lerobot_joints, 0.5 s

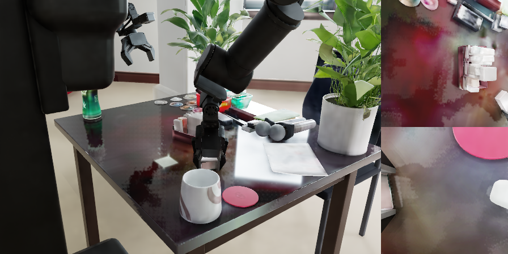R joints -93 -47 150 -122 89 -18 29, 232 -209 17, 14 17 -98, -78 62 0, 47. L joints 42 76 30 -143 26 50 -50, 288 272 213, 11 -41 -90, -96 -28 1, 106. Camera -310 -865 475, 54 75 -37, 81 -59 0
{"right_j1.pos": -92.5, "right_j2.pos": -47.4, "right_j3.pos": 149.7, "right_j4.pos": -121.9, "right_j5.pos": 89.1, "right_j6.pos": -18.3, "right_j7.pos": 29.5, "right_grip.pos": 44, "left_j1.pos": 42.3, "left_j2.pos": 76.4, "left_j3.pos": 29.8, "left_j4.pos": -142.7, "left_j5.pos": 26.3, "left_j6.pos": 50.1, "left_j7.pos": -49.6, "left_grip.pos": 100}

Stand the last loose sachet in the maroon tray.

{"right_j1.pos": -99.2, "right_j2.pos": -51.4, "right_j3.pos": 146.8, "right_j4.pos": -126.6, "right_j5.pos": 74.3, "right_j6.pos": -21.4, "right_j7.pos": 29.4, "right_grip.pos": 39, "left_j1.pos": 42.3, "left_j2.pos": 76.4, "left_j3.pos": 29.8, "left_j4.pos": -142.7, "left_j5.pos": 26.3, "left_j6.pos": 50.1, "left_j7.pos": -49.6, "left_grip.pos": 100}
